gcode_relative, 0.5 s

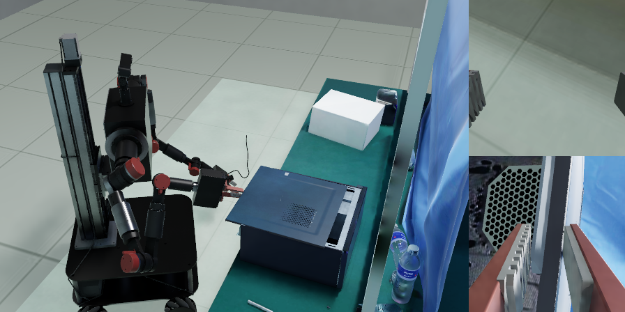R 455 -433 164, 97 -1 -26, 26 -1 97, 17. L 544 380 -453, 73 -2 -69, -1 -100 2, 70. Base. Camera 254 -1902 1342, 10 82 -56, 99 -12 0

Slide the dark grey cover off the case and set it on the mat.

T1 G91 G1 X-3.3 Y0.8 Z-0.6 A-0.4 B0.1 C-0.3 S40.5
